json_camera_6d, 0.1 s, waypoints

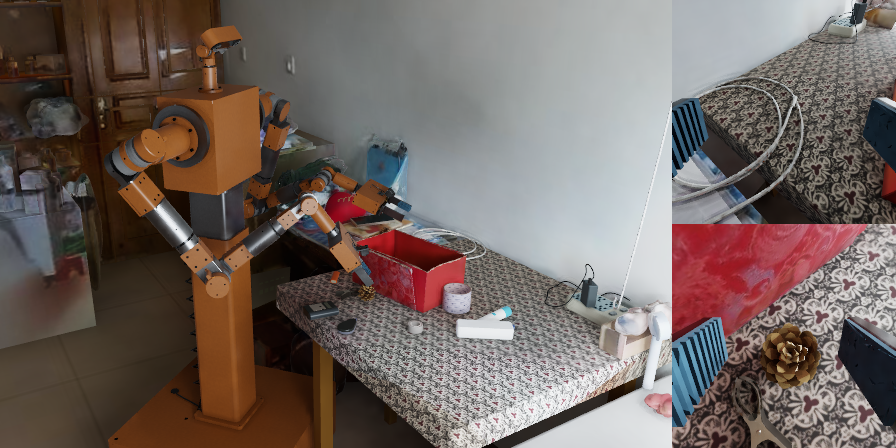R 88 148 1928, 58 75 31, 6 34 -94, 62. L 224 -40 2245, 87 46 -16, -34 34 -88, 88. Camera 873, 0 -94 -34
{"right": {"position": [0.088, 0.148, 1.928], "rotation": [0.810, -0.564, -0.158, 0.057, 0.344, -0.937], "gripper": 0.062}, "left": {"position": [0.224, -0.040, 2.245], "rotation": [0.346, -0.823, -0.451, -0.339, 0.338, -0.878], "gripper": 0.088}}

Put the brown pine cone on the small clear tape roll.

{"right": {"position": [0.088, 0.158, 1.927], "rotation": [0.815, -0.558, -0.156, 0.056, 0.344, -0.937], "gripper": 0.062}, "left": {"position": [0.224, -0.040, 2.245], "rotation": [0.346, -0.823, -0.451, -0.339, 0.338, -0.878], "gripper": 0.088}}
